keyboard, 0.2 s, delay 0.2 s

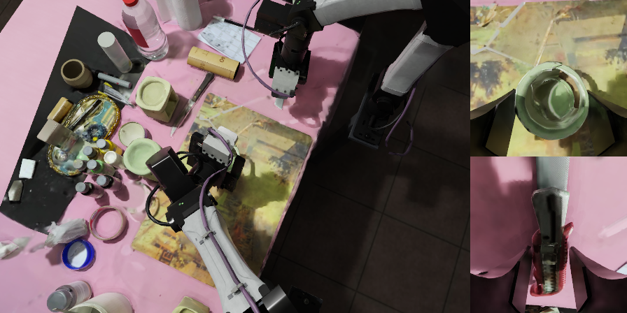R 145 768 427, -3 99 -13, -98 -1 21, 43. L -26 716 161, 45 54 71, 86 -4 -50, 75. Camera 787, 0 98 22, 100 0 0

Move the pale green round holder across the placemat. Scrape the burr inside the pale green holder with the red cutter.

R> f1 x43 L> x41
